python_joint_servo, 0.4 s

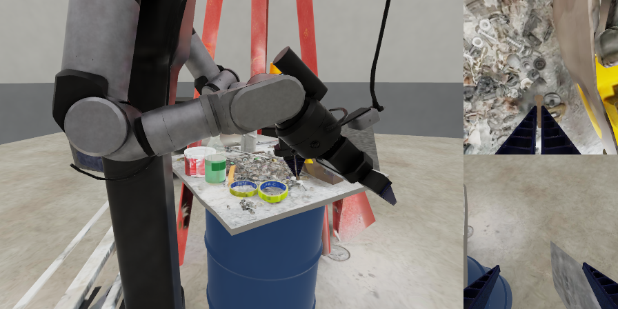R joints 1 -10 0 -119 -12 57 -94, 441 -232 104, 79 10 -60, 14 -99 2, 103. L joints -42 13 -38 -80 16 94 -39, 404 90 15, 21 18 -96, 97 -14 18, 8. Camera 129 -661 314, 8 95 -29, 100 -8 0
right.servo_j([0.012, -0.167, 0.007, -2.079, -0.216, 1.000, -1.646])
right.gripper.move(0.103)
left.servo_j([-0.742, 0.229, -0.658, -1.393, 0.274, 1.639, -0.688])
left.gripper.move(0.008)

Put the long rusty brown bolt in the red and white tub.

left.servo_j([-0.762, 0.255, -0.703, -1.396, 0.309, 1.626, -0.725])
left.gripper.move(0.000)
